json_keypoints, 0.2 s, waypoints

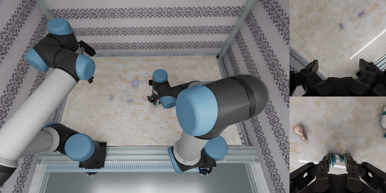R 324 -73 22, -1 -1 -100, 17 -99 0, 29. L 328 311 306, -2 2 -100, -66 -75 0, 85. Camera -155 -2 951, 49 1 -87, 0 -100 -2
{"right": {"points": [324.6, -72.2, 142.3, 319.8, -48.5, 22.2, 328.0, -97.2, 22.4]}, "left": {"points": [330.4, 307.8, 425.7, 293.0, 271.4, 305.6, 362.4, 350.1, 306.0]}}

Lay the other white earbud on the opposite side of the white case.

{"right": {"points": [325.8, -72.2, 146.5, 323.3, -62.8, 26.5, 326.6, -82.9, 26.6]}, "left": {"points": [330.4, 307.8, 425.6, 292.9, 271.4, 305.5, 362.4, 350.1, 305.9]}}
